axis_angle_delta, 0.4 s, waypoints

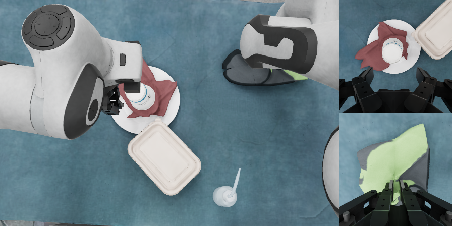R 525 -291 75, 0 0 -100, -99 -13 0, 10. L 394 93 195, 10 -12 -99, -99 -1 -10, 75. Camera 152 -24 889, 25 0 -97, 2 -100 0

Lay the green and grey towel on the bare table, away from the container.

right position: 0.4 -1.5 -1.5; rotation: 0.07 -0.15 0.99 0.3; gripper: 4.6
left position: 0.7 -2.0 -2.5; rotation: -0.83 -0.39 0.40 1.2; gripper: 7.5
